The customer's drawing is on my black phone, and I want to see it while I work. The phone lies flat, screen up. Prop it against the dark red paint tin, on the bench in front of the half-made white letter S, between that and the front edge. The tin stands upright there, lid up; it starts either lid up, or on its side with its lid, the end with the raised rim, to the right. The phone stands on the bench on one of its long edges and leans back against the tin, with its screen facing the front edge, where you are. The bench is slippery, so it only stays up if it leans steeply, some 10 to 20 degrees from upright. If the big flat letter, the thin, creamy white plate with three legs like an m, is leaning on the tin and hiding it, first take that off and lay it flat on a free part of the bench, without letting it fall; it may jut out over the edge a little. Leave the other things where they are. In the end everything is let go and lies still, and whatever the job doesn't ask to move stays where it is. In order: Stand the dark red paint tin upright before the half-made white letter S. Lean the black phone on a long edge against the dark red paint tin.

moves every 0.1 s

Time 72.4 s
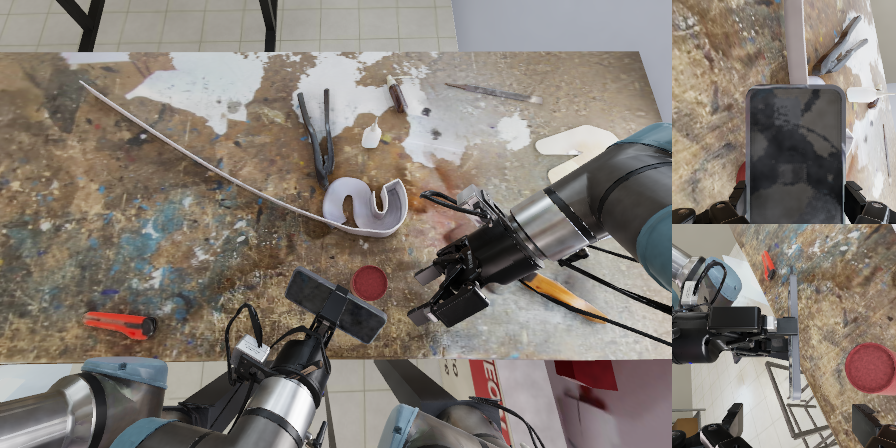C575 R530608250437566458534572561088 L503627250533573560535431564077

L507497493
L503499497
L502499498
hold
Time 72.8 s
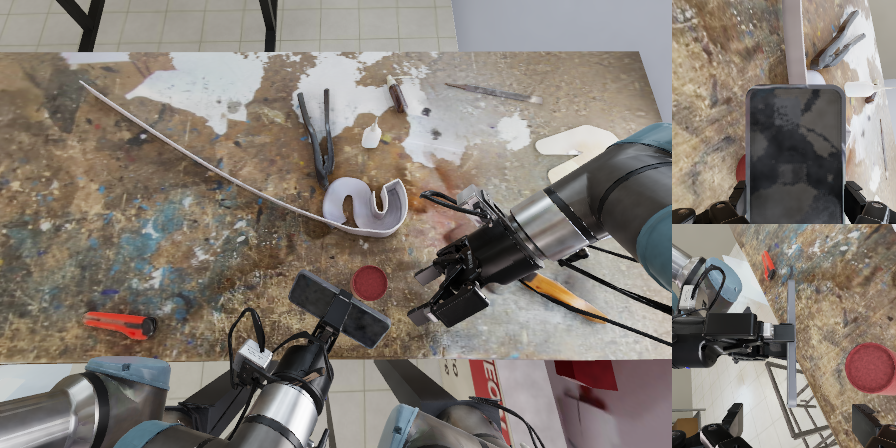C575 R530608250437566458534572561088 L504626249534572560535431563077

hold
hold
hold
R497503498500500500460 L502498502
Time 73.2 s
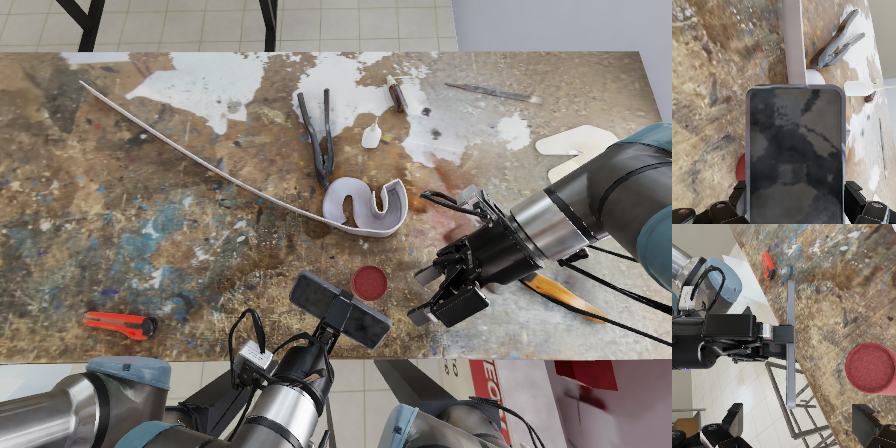C575 R530608250437566458534572561088 L504626249534572560535431563077

R495505497500500500460 L504495504
R494507496500500500460 L506494505
R492507495 L507492506
R492508495500500500460 L508492506
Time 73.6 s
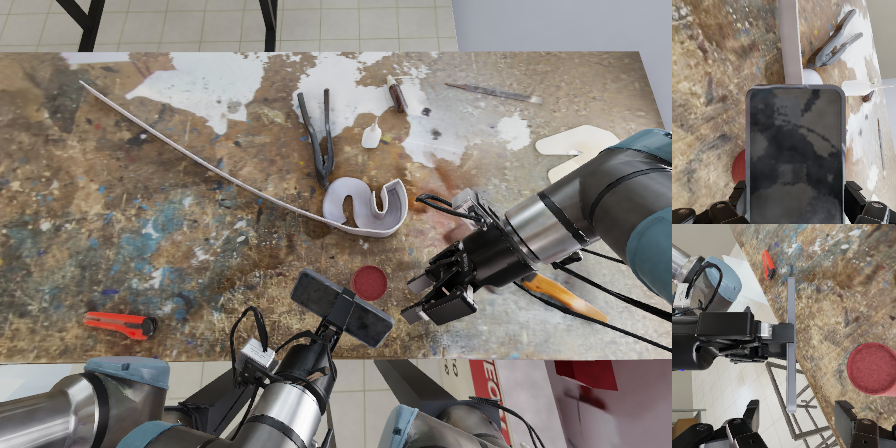C575 R529610249437565458534572561057 L505625250534572561535430563077

R492507495500500500470 L508492505
R492507496500500500484 L508493505
R493506496500500500487 L507493504
R493506496500500500490 L507494504
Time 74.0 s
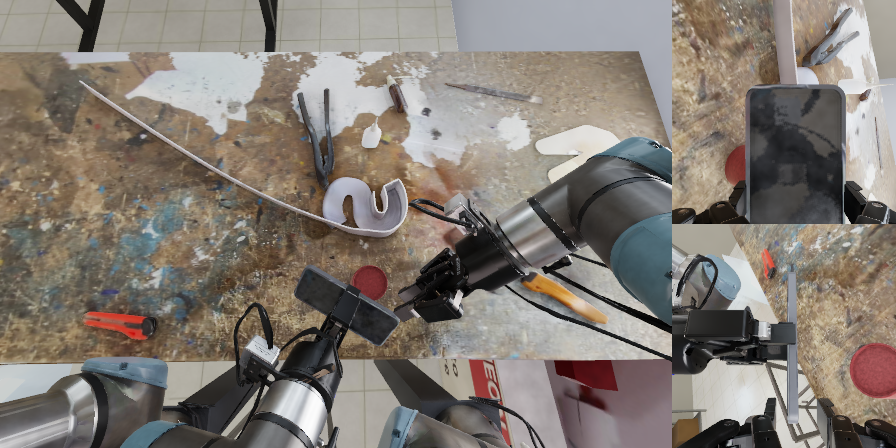C575 R527612248437565458534572560035 L507623251534572561535430563077

R494505497 L505495504
R495504497 L505496503
R495504498 L504496503
R496504498 L504496503
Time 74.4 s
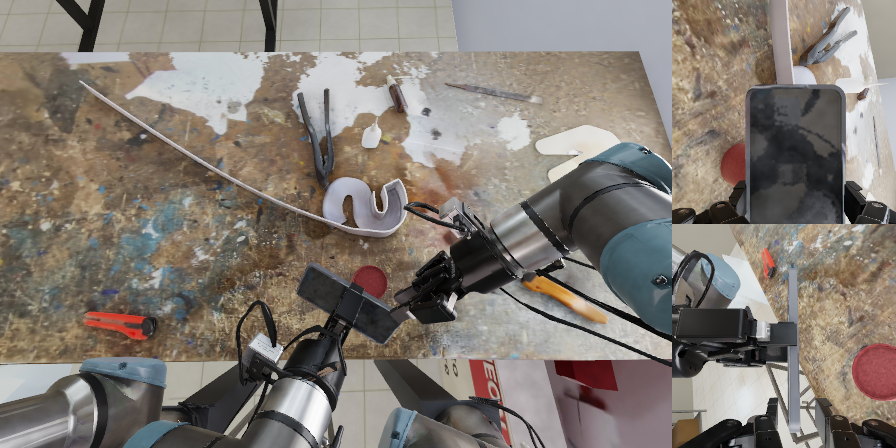C575 R526613247437565458534572560034 L508622251534572561535430563077

R496504498 L504496503
R496503498 L504497503
R497503498 L504497502
R497502498 L503497502
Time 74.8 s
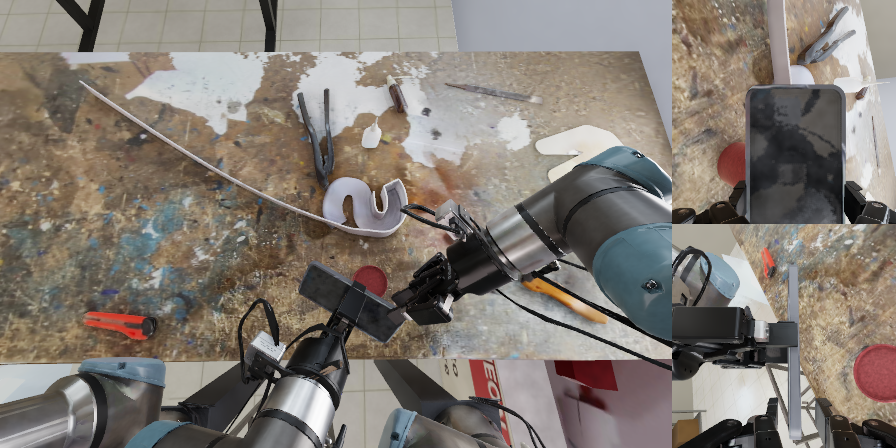C575 R525614246437565458534572560034 L509621252534572561535430563077

R497502498 L503497502
R497502498 L503497502
R497503499 L503498502
R497503499 L503498502
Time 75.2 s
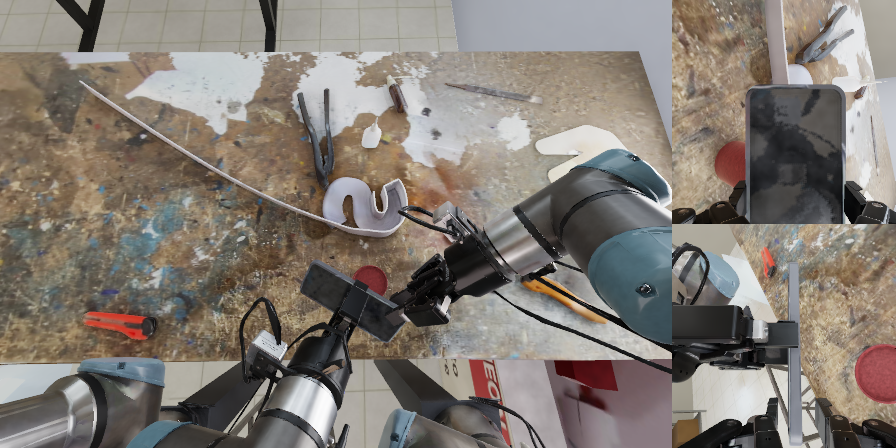C575 R524614246437565458534572560034 L510620252534572561535430563077

R497503499 L503498502
R497503498 L503498502
R497502498 L503497502
R497502499 L502498502
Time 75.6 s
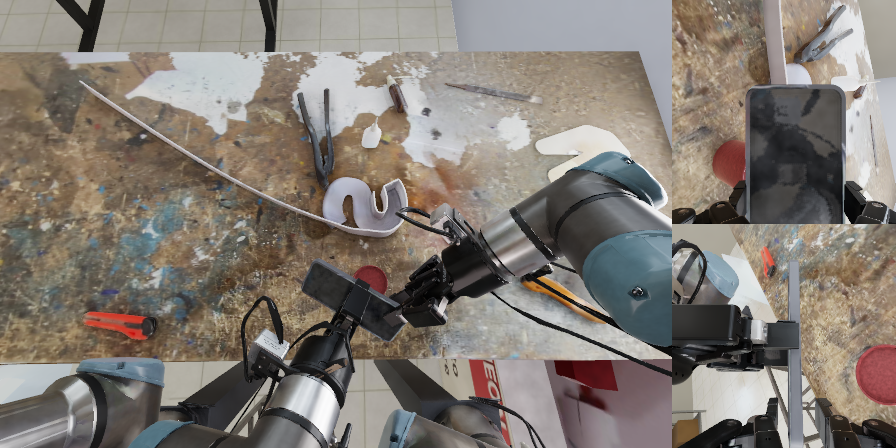C575 R524615246437565458534572560034 L510620253534572561535430563077

R498501499500499500466 L502499502
R499501500500499500466 L501499501
R499500500500500500466
hold
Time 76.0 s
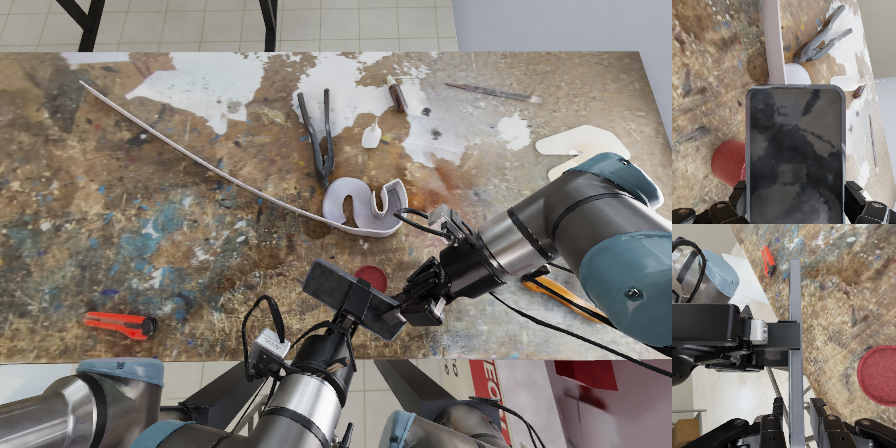C575 R523615245437565458534572560019 L511619253534572561535430563077

R500500500501500500475
R500500500500500500488
R500500500500500500488
R500500500500500500488
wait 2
L500500500500500500514
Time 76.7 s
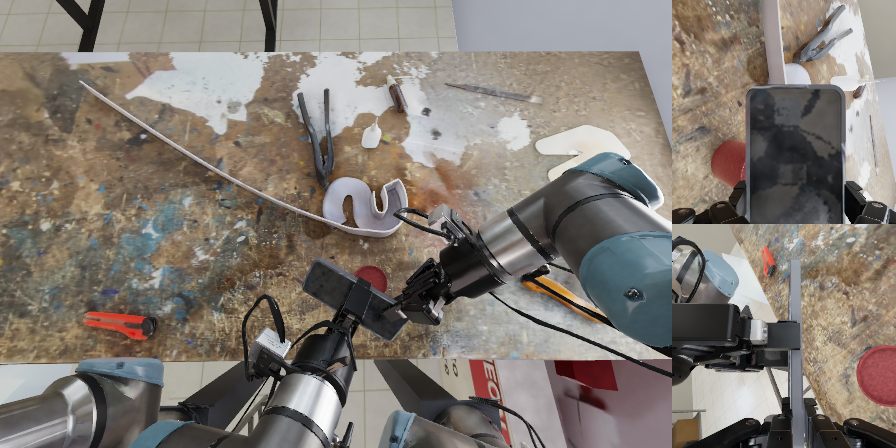C575 R523615246437565458534572560012 L511619253534572560535431563077

L500500500500500500511
L500500500500500500511
L500500500500500500511
L500500500500500500510
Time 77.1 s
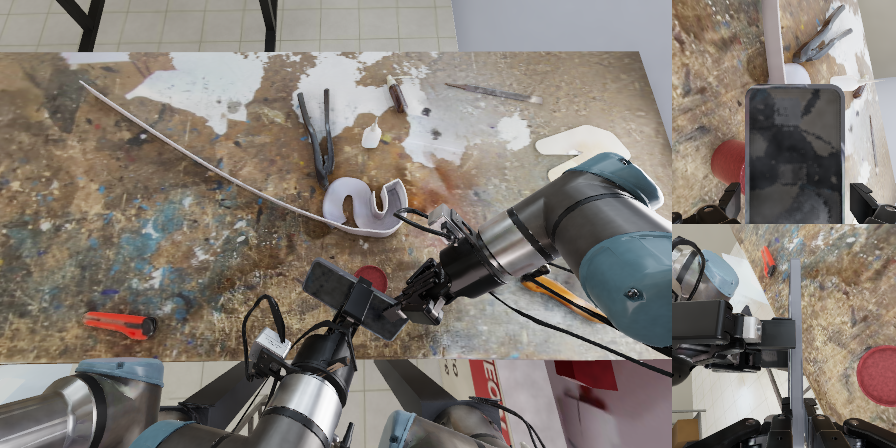C575 R523615246437565458534572560012 L511619253534572560535431563088

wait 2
L496499500
L486495501
L470490503
L452486504
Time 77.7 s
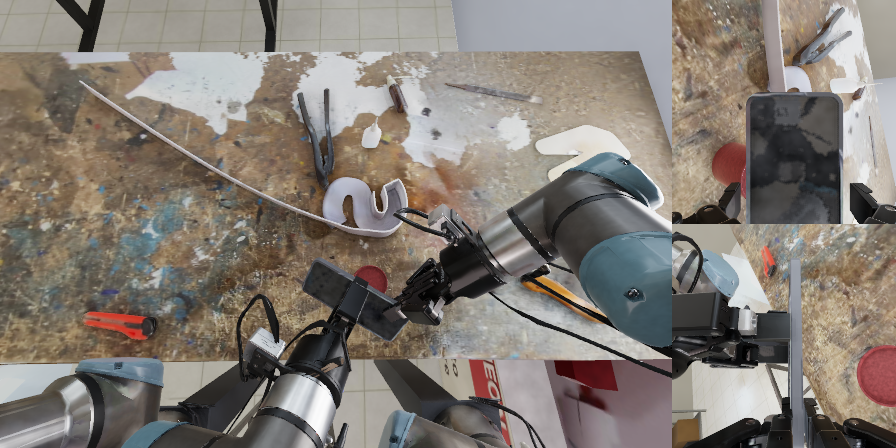C575 R523615246437565458534572560012 L509618253534572560535431563088

L435484505
L422486505
L413490504
L411497503
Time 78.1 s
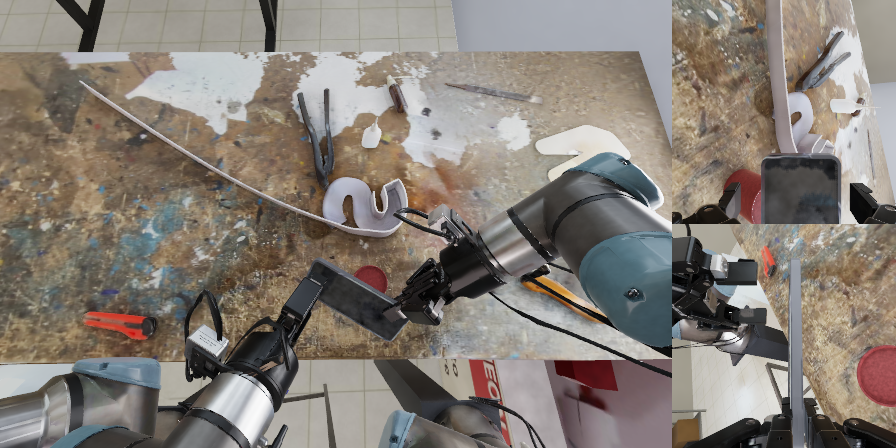C575 R523615246437565458534572560012 L491614254534572560535431563088

L414504502
L423510501
L436513500
L453513500
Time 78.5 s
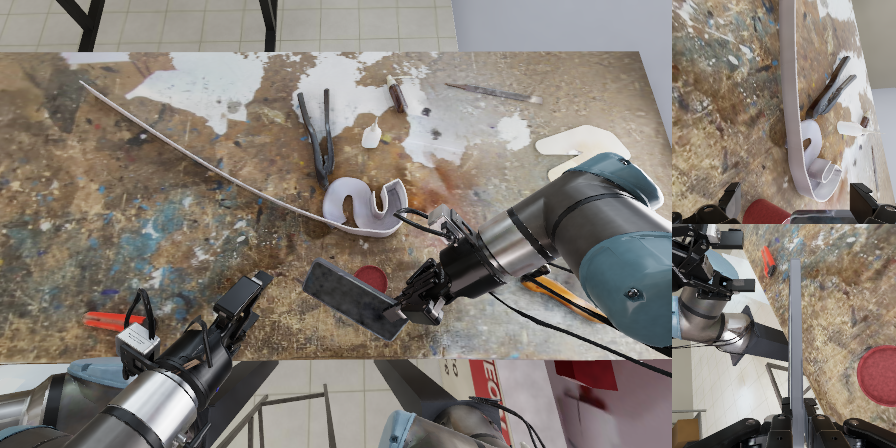C575 R523615246437565458534572560012 L472615255534572560535431563088

L469510499
L482507500
L490504500
L495502500
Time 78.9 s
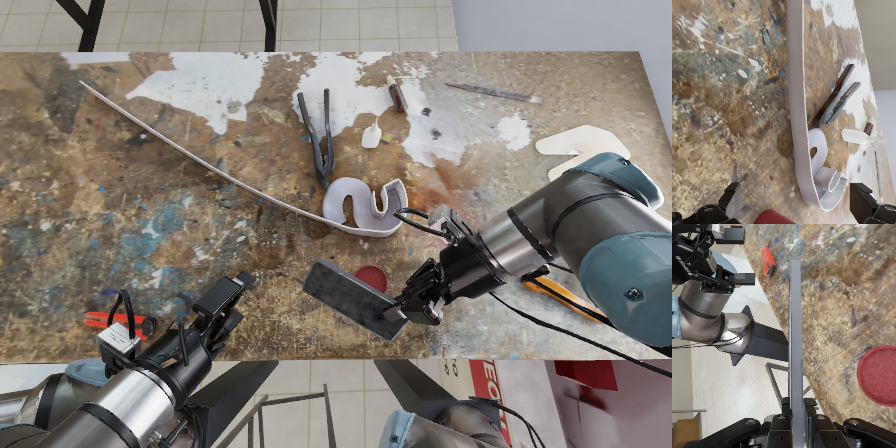C575 R523615246437565458534572560012 L466617255534572560535431563088

L498501500
hold
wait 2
R501504499502498500490
R504516497507494499490
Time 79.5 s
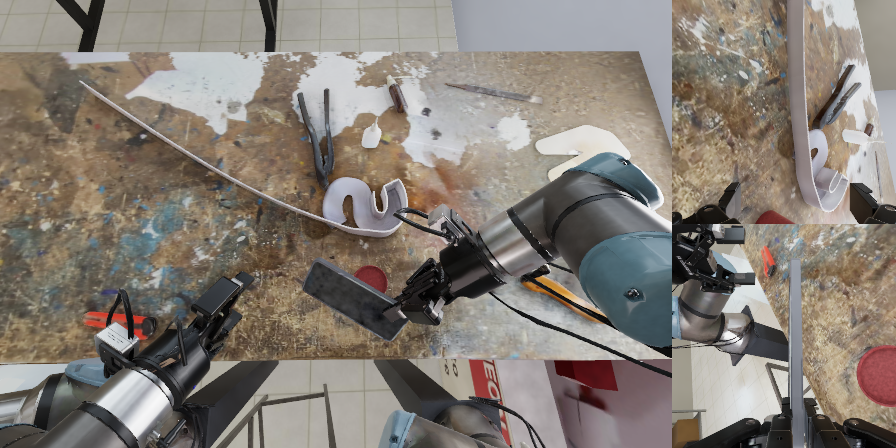C575 R523615245437565458534572561012 L466617255534572560535431563088

R509532494515488498490
R514550492523481496490
R520564490529475494490
R524573489533470492490
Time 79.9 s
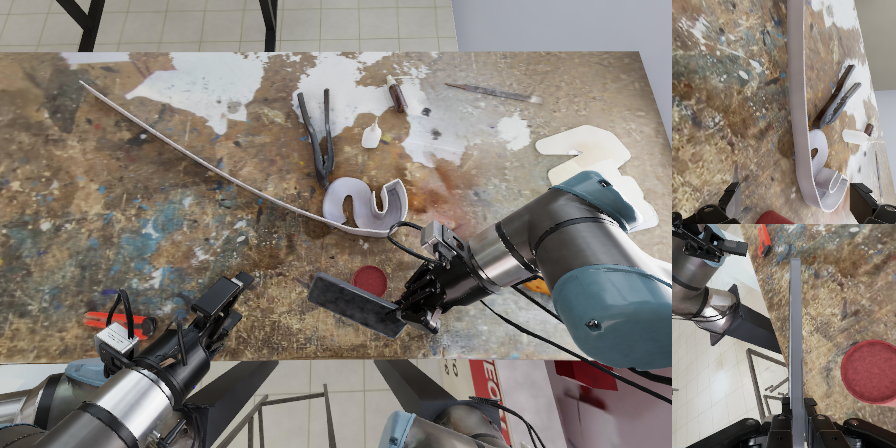C575 R526626244445574461526560576012 L466617255534572560535431563088

R526574489534468490490
R526570490533468490490
R523560491528471490490
R518545493522478492490
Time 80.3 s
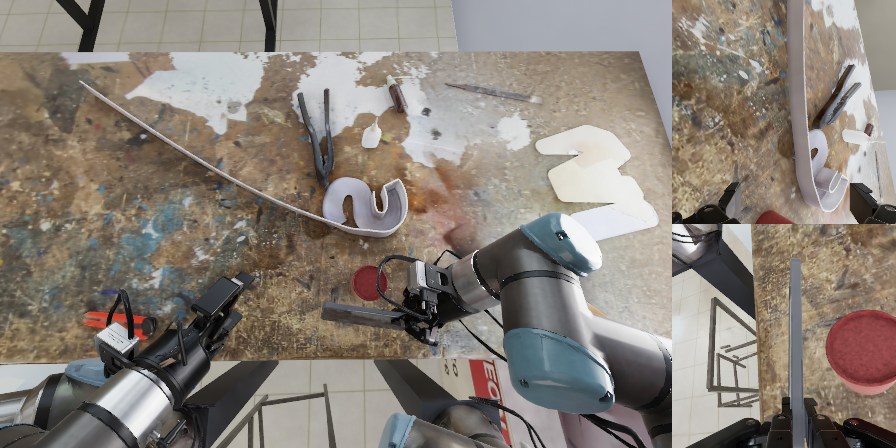C575 R532643241460587471508535593012 L466617255534572560535431563088

R512529496514485494490
R507516497508491497490
R504508499504495498490
R502504499502498499490
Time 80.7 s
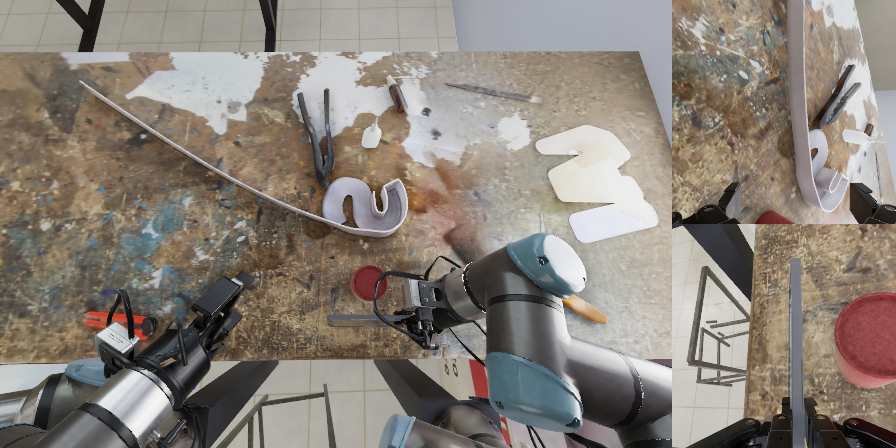C575 R535648240466591475500527596012 L466617255534572560535431563088

R501502500
hold
hold
hold
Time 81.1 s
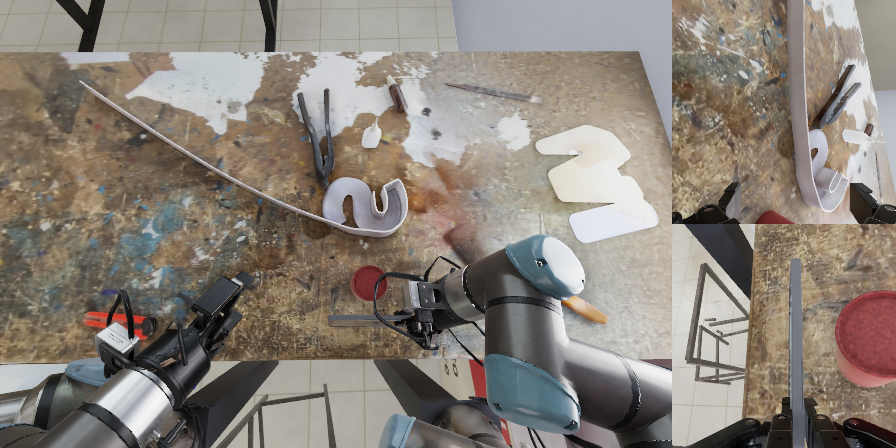C575 R535648240466591476500526597012 L466617255534572560535431563088

hold
R500501503
R499503505
R499504507500499500490
R499504508
R499504509
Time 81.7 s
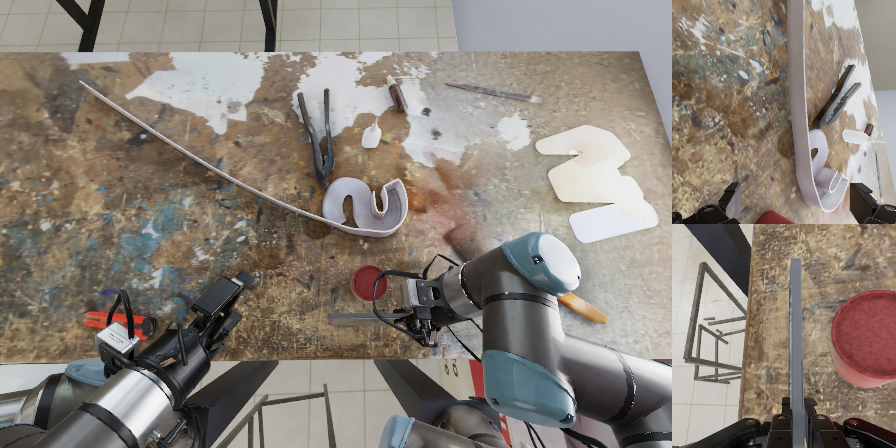C575 R535649242466591475499526597012 L466617255534572560535431563088

R499504509
R499504509
R499504508
R499504507
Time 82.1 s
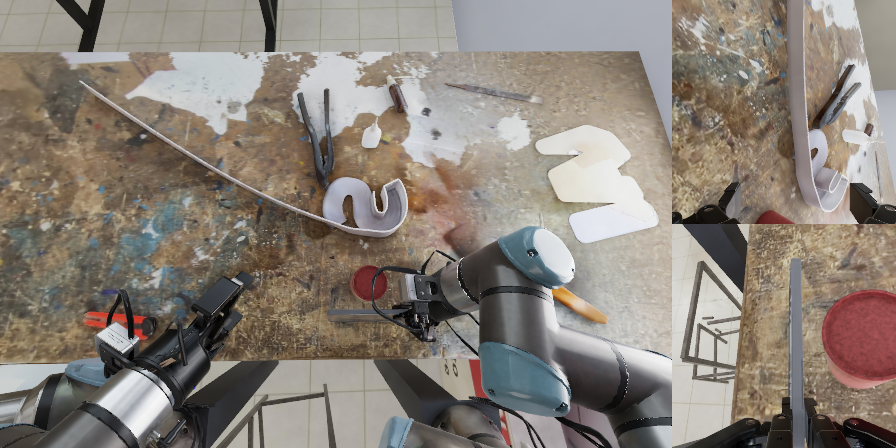C575 R534650243467591475499526597012 L466617255534572560535431563088

R499503507
R499503506
R499503506501500501490
R499502505
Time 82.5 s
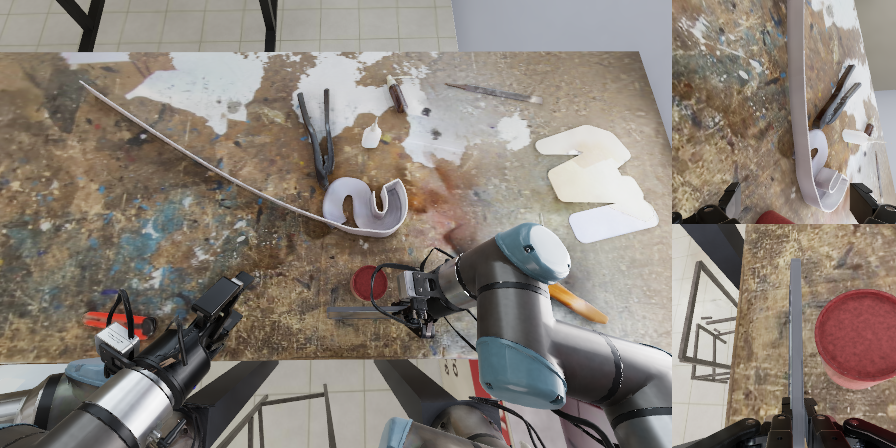C575 R534651245466591476499525597012 L466617255534572560535431563088

R499502505
R499502504
R500502504
R500502503
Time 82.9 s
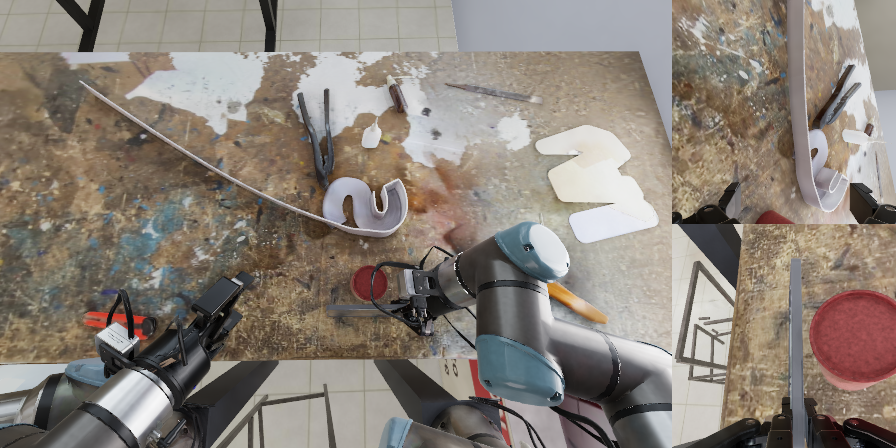C575 R534652246466591476498525597012 L466617255534572560535431563088

R500503503
R500503503
R500503503
R500503502
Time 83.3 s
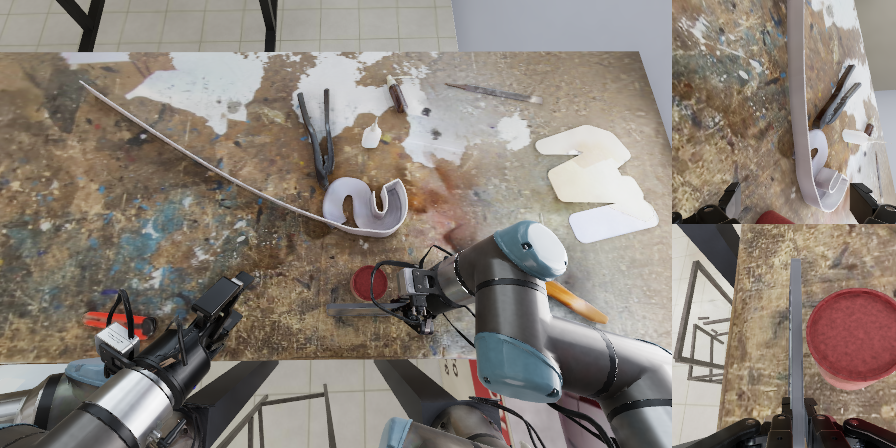C575 R534652246466591476498525597012 L466617255534572560535431563088

R500504502
R499503502
R499503501
R499502501
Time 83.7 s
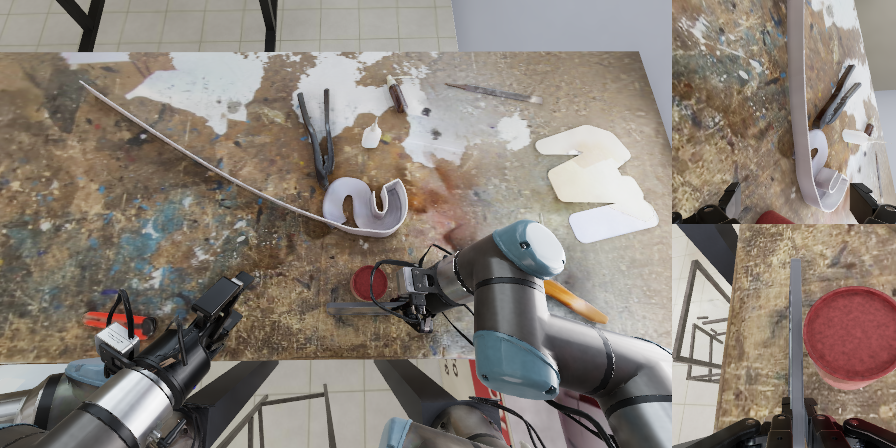C575 R534653247466591476498525597012 L466617255534572560535431563088

hold
hold
hold
R500500500500500500522
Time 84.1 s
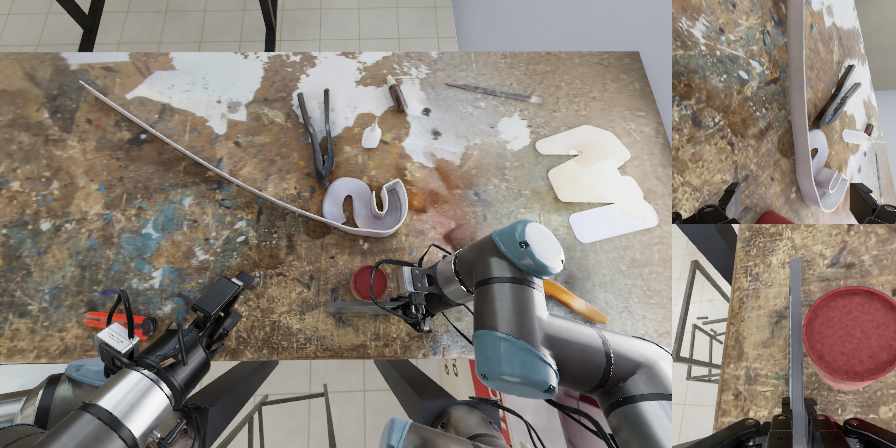C575 R534653247466591476498525597012 L466617255534572560535431563088

R500500500500500500522
R500500500500500500522
R500500500500500500522
R502495501500500500519
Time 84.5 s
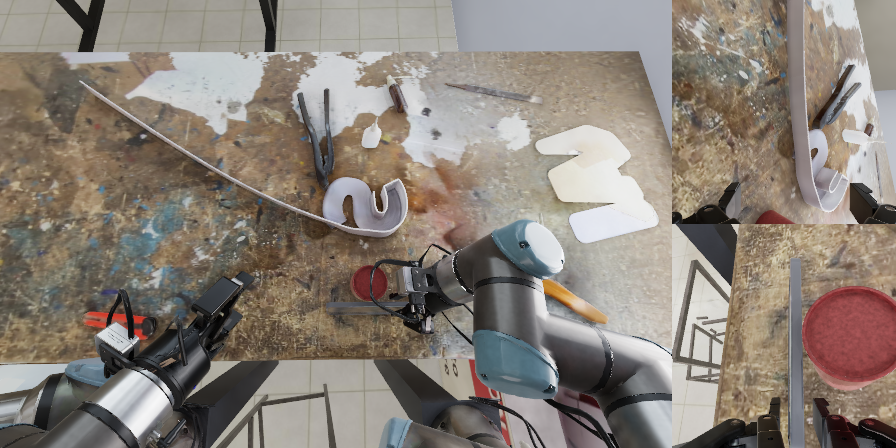C575 R534653247466591476498524597032 L466617255534572560535431563088

R504489502
R505486503
R507481505
R508480506
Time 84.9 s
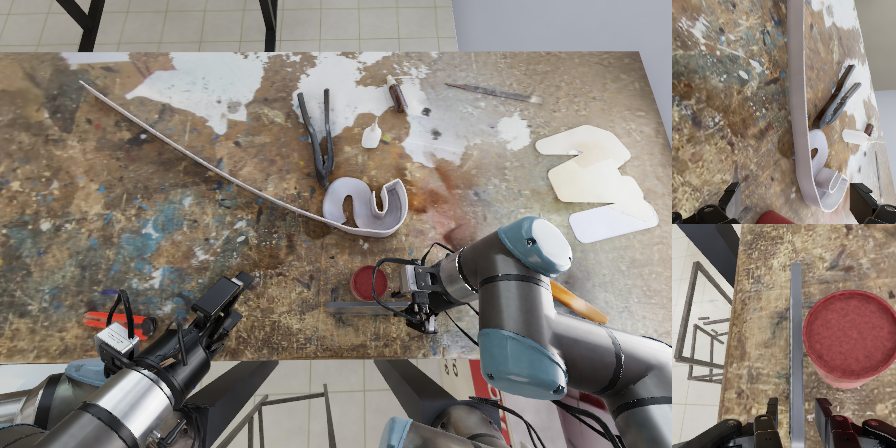C575 R535651247466591476498525597034 L466617255534572560535431563088

R509478506
R509477507
R508482505
R508481506
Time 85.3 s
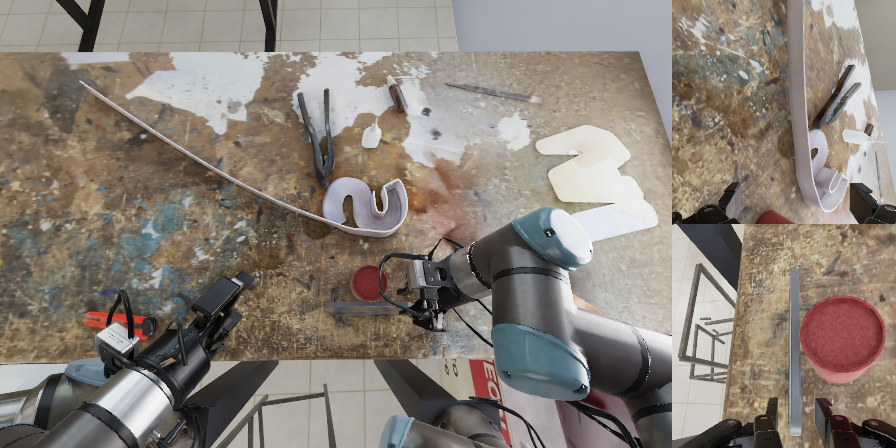C575 R537646249466591476498525597034 L466617255534572560535431563088

R508481506
R508479506
R509478506
R507482505
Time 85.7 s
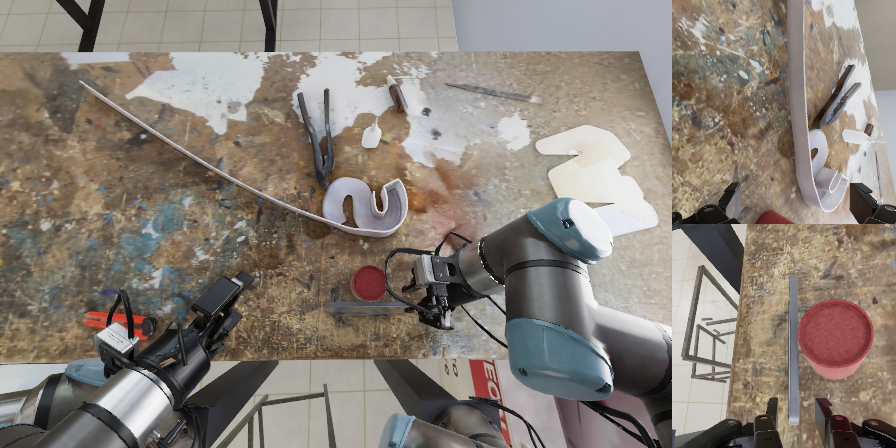C575 R538641250466591476498525597034 L466617255534572560535431563088

R505487504
R503492502
R502496501
R502497501
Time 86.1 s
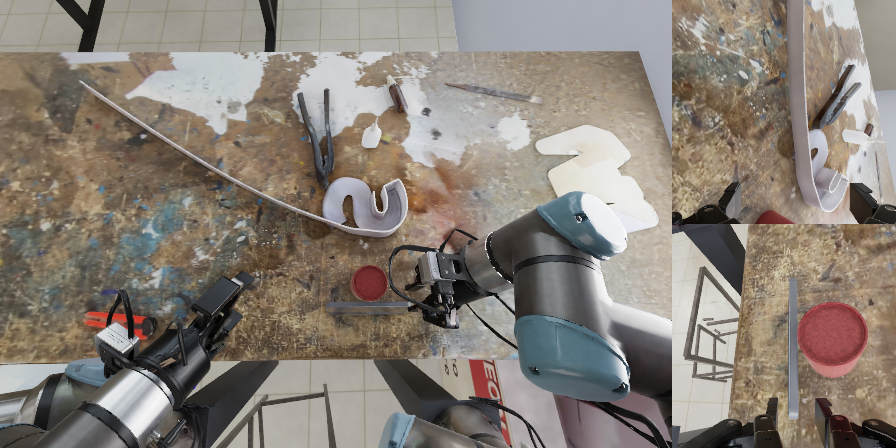C575 R539639251466591476498525597034 L466617255534572560535431563088

R501499501
hold
hold
hold
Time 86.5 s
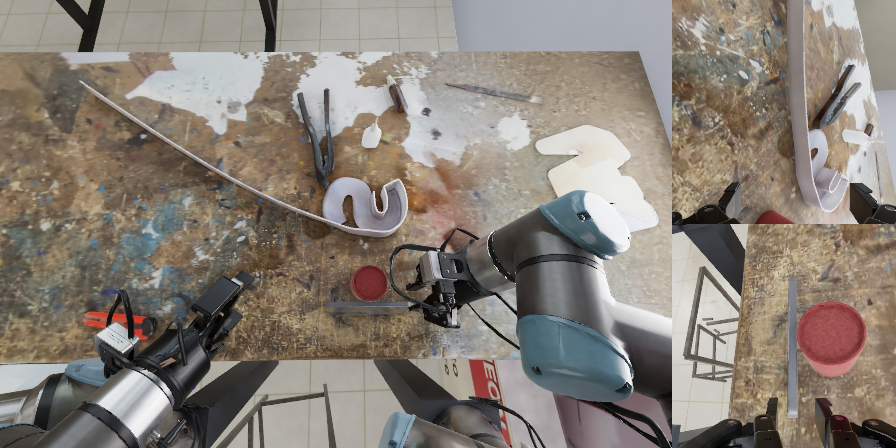C575 R539638251466591476498525597034 L466617255534572560535431563088

hold
hold
hold
hold
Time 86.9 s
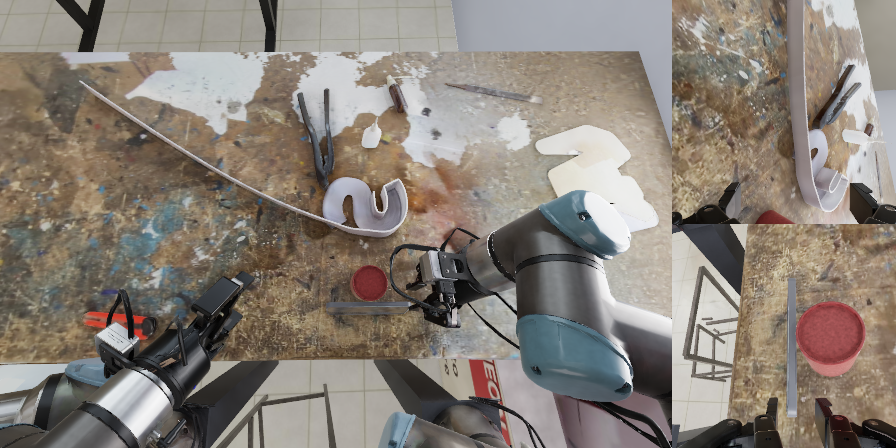C575 R540638251466591477498524597034 L466617255534572560535431563088

hold
hold
hold
hold
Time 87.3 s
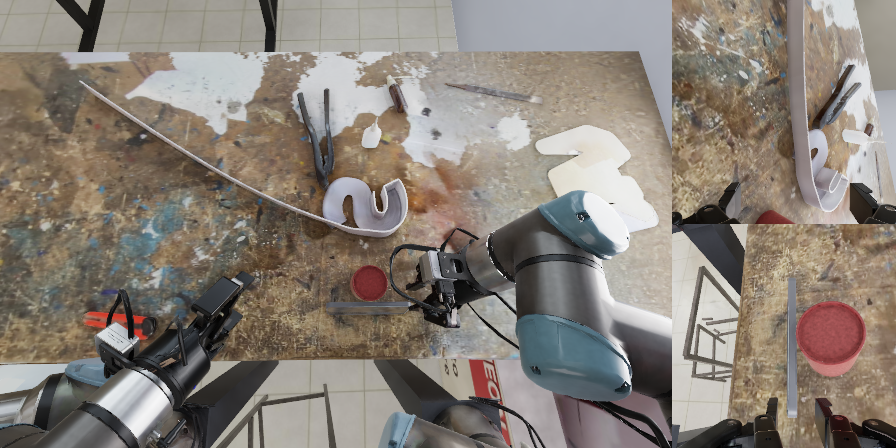C575 R539639251466591476498524597034 L466617255534572560535431563088

hold
hold
hold
hold
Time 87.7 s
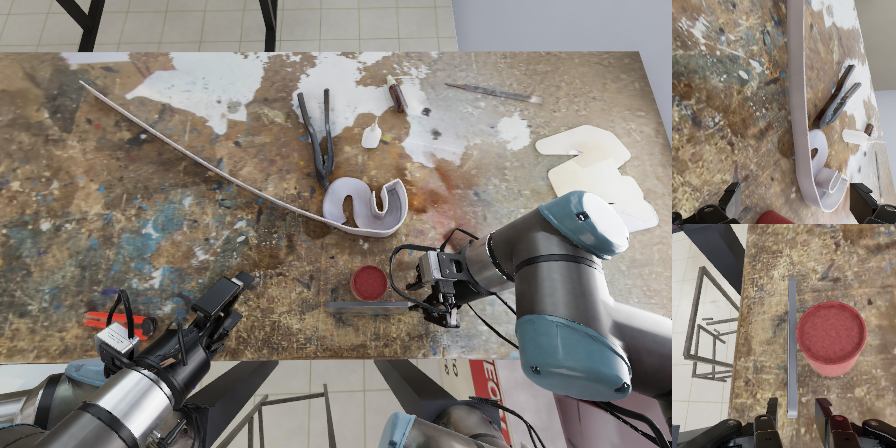C575 R539639251466591476498525597034 L466617255534572560535431563088

done
